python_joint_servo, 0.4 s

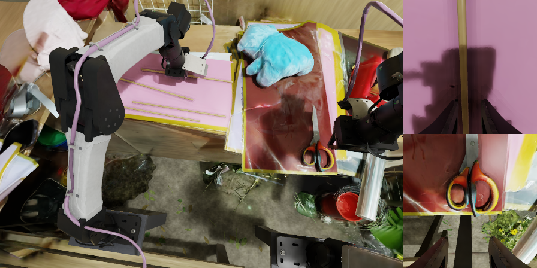R joints -7 90 68 -69 0 -4, 263 -311 133, -1 0 -100, -4 -100 0, 33. L joints -16 143 124 -58 -1 79, 519 136 50, 23 -5 -97, -97 7 -24, 19. Camera 87 -12 585, 36 10 -93, 12 -99 -6
right.servo_j([-0.114, 1.562, 1.182, -1.203, 0.002, -0.071])
right.gripper.move(0.033)
left.servo_j([-0.278, 2.494, 2.168, -1.006, -0.016, 1.377])
left.gripper.move(0.019)

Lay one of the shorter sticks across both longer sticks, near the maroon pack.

left.servo_j([-0.200, 2.041, 1.606, -1.072, 0.042, 1.456])
left.gripper.move(0.029)
